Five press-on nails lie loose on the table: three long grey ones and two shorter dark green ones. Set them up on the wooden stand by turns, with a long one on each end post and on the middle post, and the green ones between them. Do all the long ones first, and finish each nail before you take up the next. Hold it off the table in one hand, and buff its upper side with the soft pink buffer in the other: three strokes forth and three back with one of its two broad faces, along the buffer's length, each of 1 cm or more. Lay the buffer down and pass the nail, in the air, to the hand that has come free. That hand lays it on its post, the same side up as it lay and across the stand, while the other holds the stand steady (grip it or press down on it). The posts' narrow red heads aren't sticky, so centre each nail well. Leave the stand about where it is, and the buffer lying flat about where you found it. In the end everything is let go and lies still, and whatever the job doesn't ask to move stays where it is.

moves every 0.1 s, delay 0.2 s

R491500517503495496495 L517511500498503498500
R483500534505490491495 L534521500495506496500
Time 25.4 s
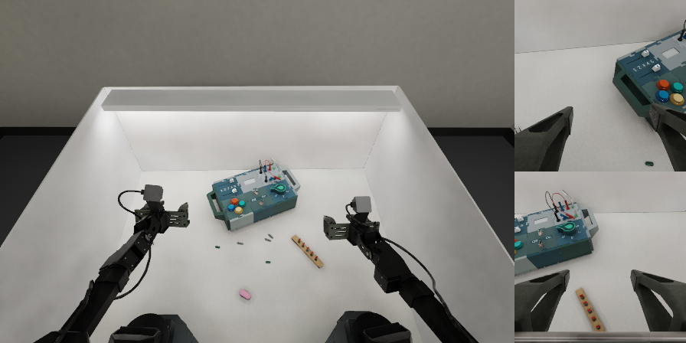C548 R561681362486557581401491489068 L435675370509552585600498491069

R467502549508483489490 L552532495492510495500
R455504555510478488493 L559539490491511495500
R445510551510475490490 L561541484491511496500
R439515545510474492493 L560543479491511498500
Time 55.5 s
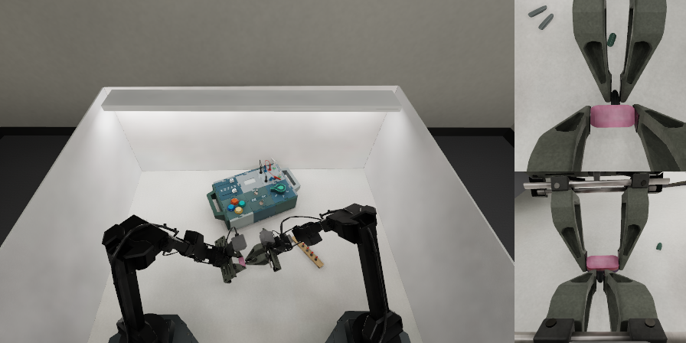C548 R491734344416550477525498403005 L488734345556581518528501404036

L502500497500502499490
L500500505500495500490
L498500510500490500490
L497500513500487500490
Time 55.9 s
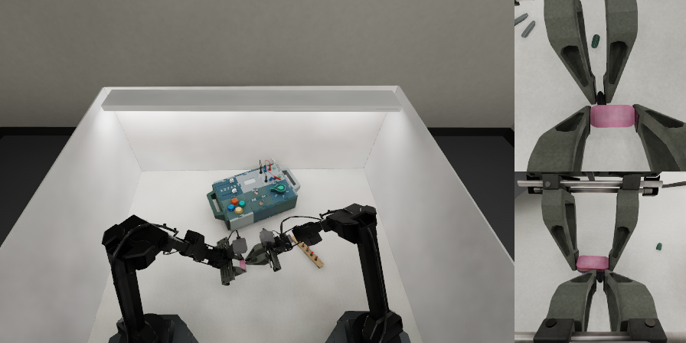C548 R491733344416550477525498403005 L489734343557581514522502402036

L497500511500489500490
L499500508500492500490
L500500504500496500490
hold
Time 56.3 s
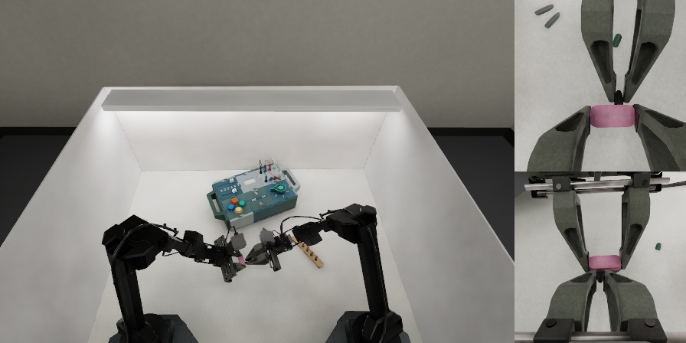C548 R491733344416550478525498403005 L488734347555581521535501406036

hold
hold
hold
L495495497
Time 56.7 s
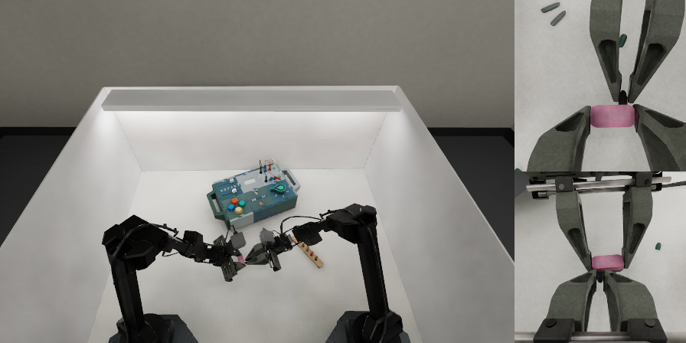C548 R491733344416550478525498403005 L488734348555581522537501407036

L490490492500499500490
L491490487500493500490
L493493482500488500490
L499497480501487499490
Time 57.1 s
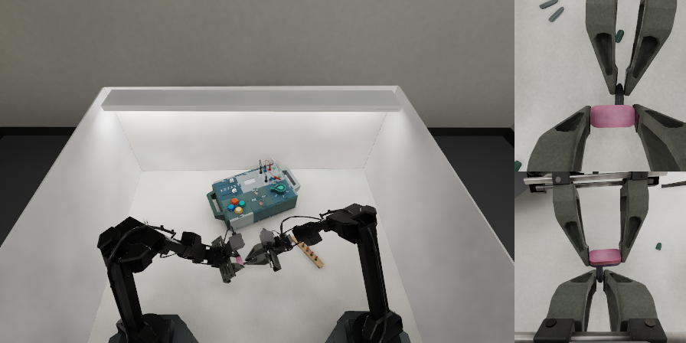C548 R491733344416550477525498403005 L486733346554581522537501407036

L502499480500487499490
L503501484500486499490
L504501486500486499490
L505503486499486499490
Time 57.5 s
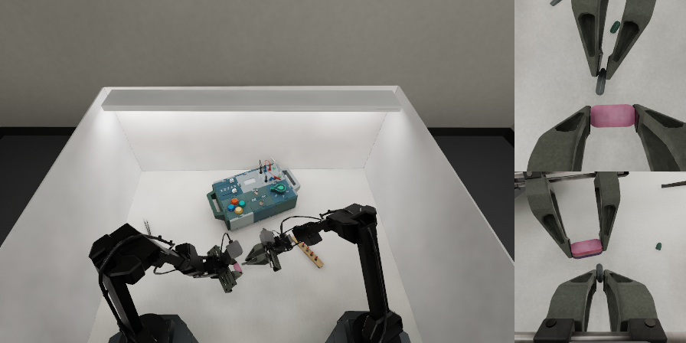C548 R491733344416550477525498403005 L485732339549581531551502414036

L505504486499486499490
L505506485500486499490
L505508484500486499490
L506508483500484499490
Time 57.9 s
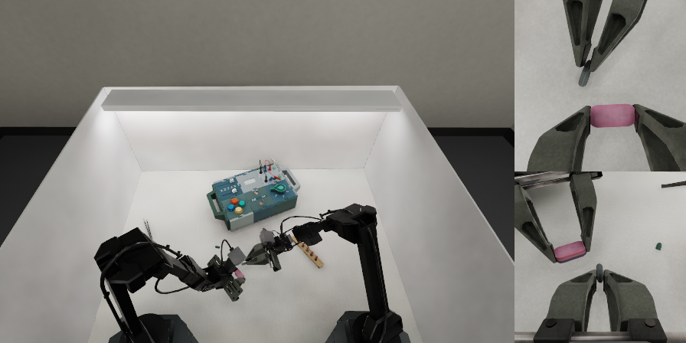C548 R491733344416550477525498403005 L486734334544581538564501423036

L506509483499483500490
L506512481499483500490
L506513481500482500490
L508514488501486499490
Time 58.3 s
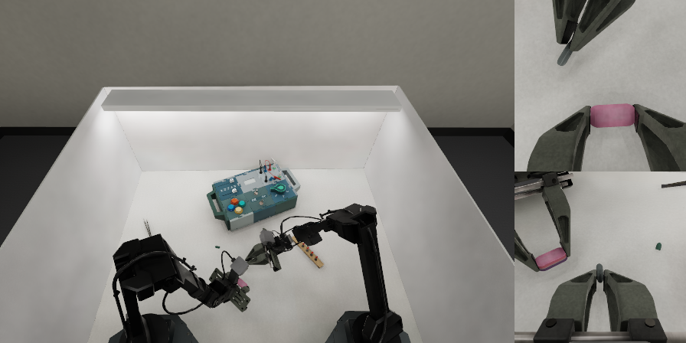C548 R491733344416550477525498403005 L488736328538582544575500434036

L508515493501491499490
L504514500501495499490
L505511501
L505506501
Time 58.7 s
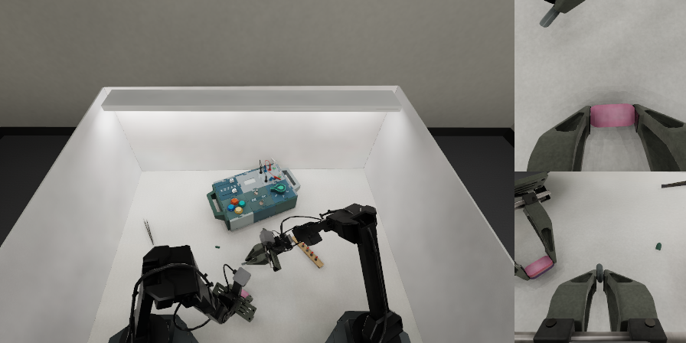C548 R491733344416550477525498403005 L489743322529583549585501448036

L506501501
L506499501
L505499501
L506499501
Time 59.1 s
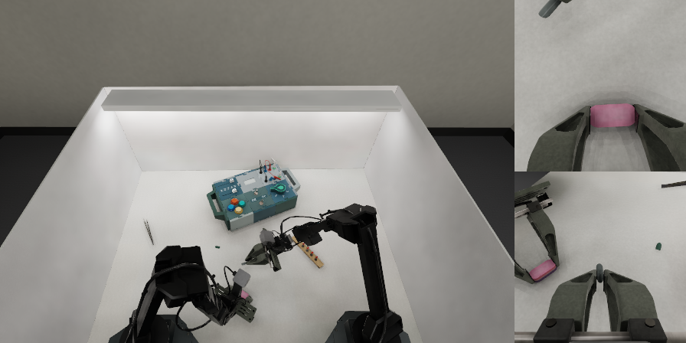C548 R491733344416550477525498403005 L489745323528582549586501449036

L506499501
L504499500
L502499501
L501500501
hold
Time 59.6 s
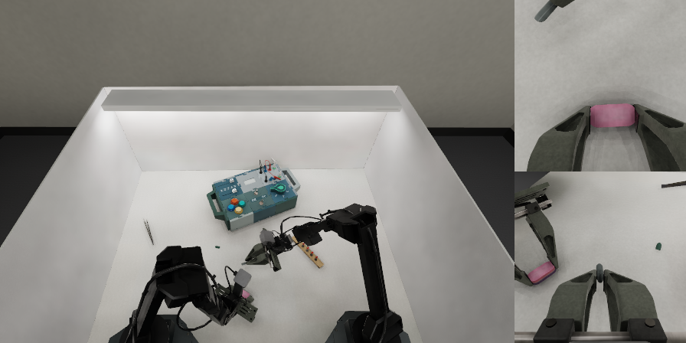C548 R491733344416550477525498403005 L490745323529582550586501449036

hold
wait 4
L500500500500500500525
L500500500500500500525
L500500500500500500521
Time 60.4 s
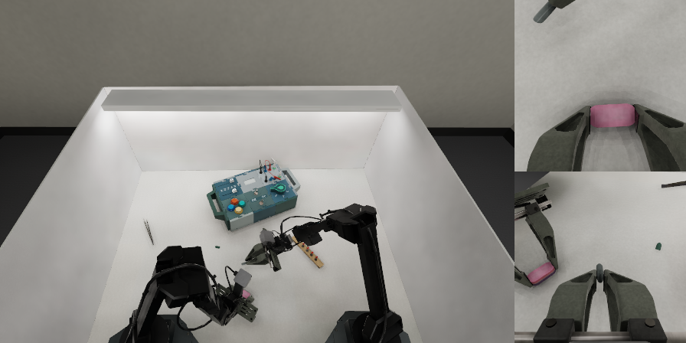C548 R491733344416550478525498403005 L490745323529582550586500449038

hold
hold
hold
hold
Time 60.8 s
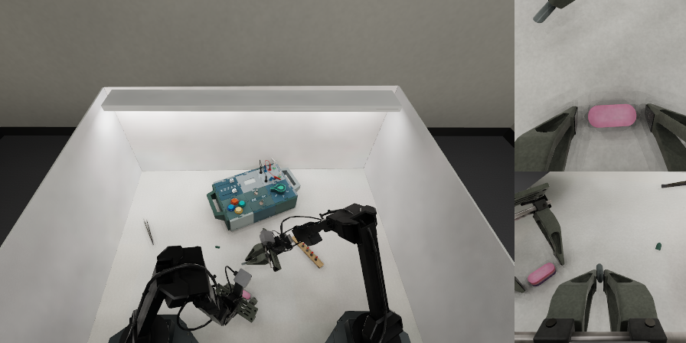C548 R491733344416550478525498403005 L490745323529582550586500449060

L500489501
L500477502501501499500
L497476506503508497487
L491482512506514496487
L487490517507517495484
L488493518507518494490
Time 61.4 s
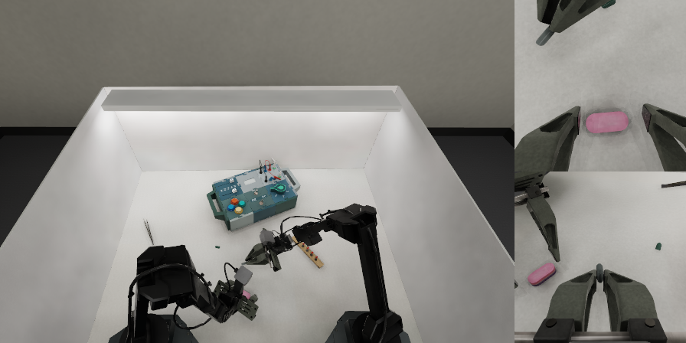C548 R491733344416550478525498403005 L491739324535579550583500444052

L488496516507519494486
L488499514506520494490
L487500513505520493486
L487500513505520492490
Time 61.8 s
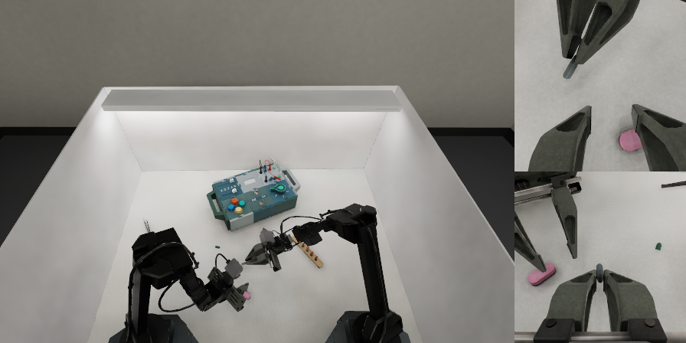C548 R491733344416550478525498403005 L488736332551571549569501427033

L488499513505521492495
L489498513505522491500
L493497516505522490500
L494497518505523490500
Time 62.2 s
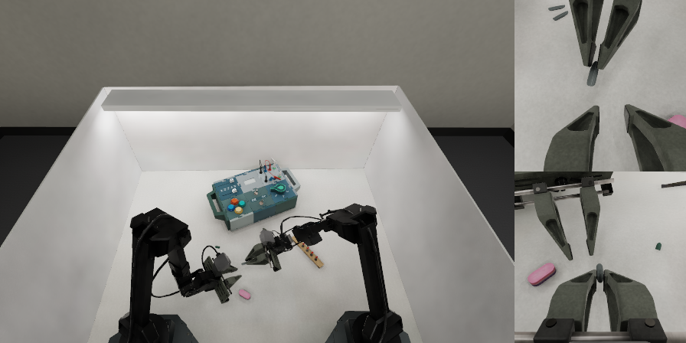C548 R491733344416550478525498403005 L484736337565564541553501415021

L503497513503516493500
L509499507502509497500
L510499501501505499500
L506500499
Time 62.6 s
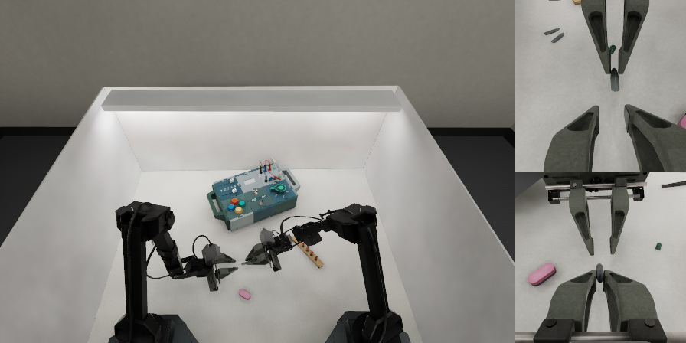C548 R491733344416550478525498403005 L482735344580554527531501405021

hold
hold
hold
L502500500
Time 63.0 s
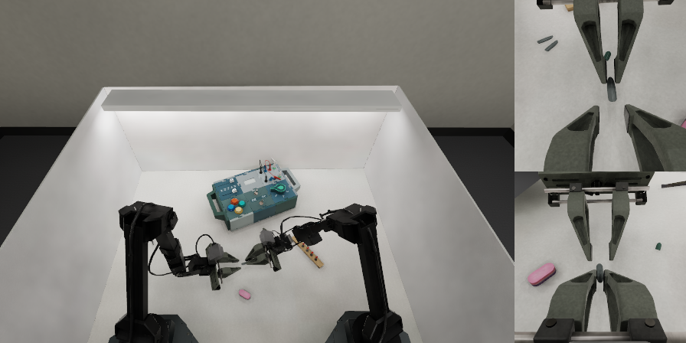C548 R491733344416550478525498403005 L485735344581553524527502404021

L505500501
L507501501500499500500
L509501501
L508501500
L507500501
L505500501
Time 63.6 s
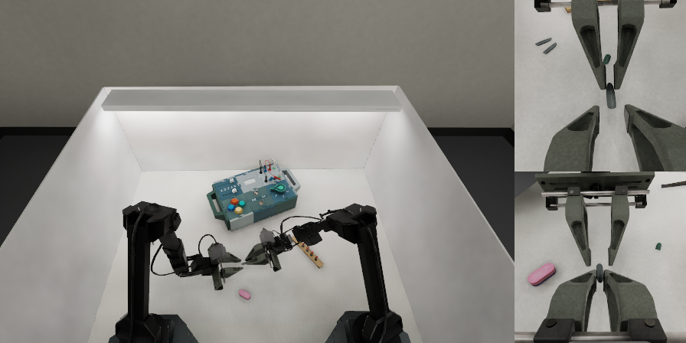C548 R491733344416550478525498403005 L487735345581553524528501404021

L504500500
L503500500
L502500500
L501500500500499500480
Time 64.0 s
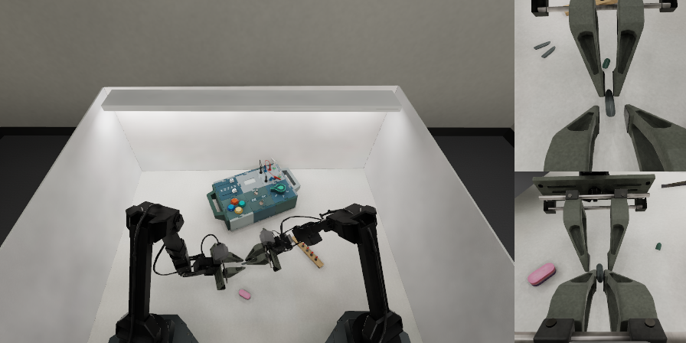C548 R491733344416550478525498403005 L489735345581553525528502404021

L500500501500499500480
L500500500500500500492
hold
hold
